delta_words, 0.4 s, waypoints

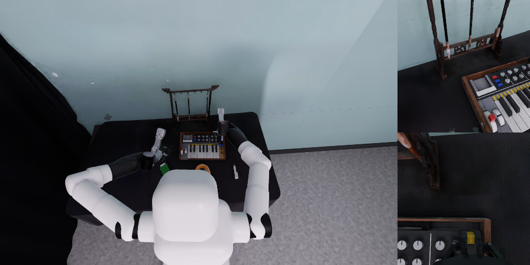R 130 1195 810, 0 88 47, 100 0 0, 12. L -204 1122 663, 27 64 72, 94 0 -35, 30. Camera 1257, -1 82 57, 100 1 0

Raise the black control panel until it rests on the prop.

R tipaway 0 close 9 L right 0 open 1
